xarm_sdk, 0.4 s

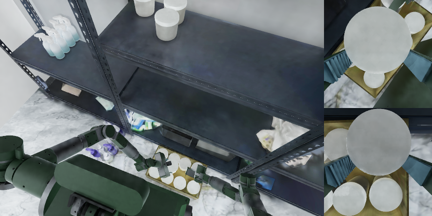R 365 -257 143, 36 -1 -93, -7 -100 -1, 86. L 318 -55 225, 24 -34 -91, -81 -58 0, 86. Camera 37 -109 1578, 46 17 -87, 34 -94 0
right.set_servo_cartesian([365.4, -257.4, 142.8, -179.3, -20.8, -4.2])
right.set_gripper_position(847)
left.set_servo_cartesian([317.7, -55.1, 225.3, 179.8, -24.5, -54.4])
left.set_gripper_position(850)

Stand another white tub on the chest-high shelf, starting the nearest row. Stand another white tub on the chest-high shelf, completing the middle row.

right.set_servo_cartesian([348.2, -262.5, 240.0, -179.4, -21.3, -3.7])
right.set_gripper_position(446)
left.set_servo_cartesian([329.0, -11.5, 308.7, 180.2, -24.8, -49.4])
left.set_gripper_position(441)
